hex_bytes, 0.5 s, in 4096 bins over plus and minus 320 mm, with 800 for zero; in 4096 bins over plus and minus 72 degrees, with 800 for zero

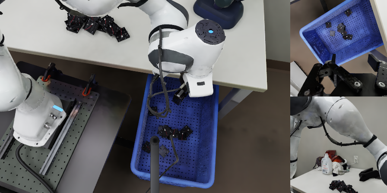R 145 717 310, 0 100 -1, 63 0 78, 78. Camera 831, 0 92 39, 100 0 0

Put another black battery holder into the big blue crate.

9188CD80E7F78167A4204
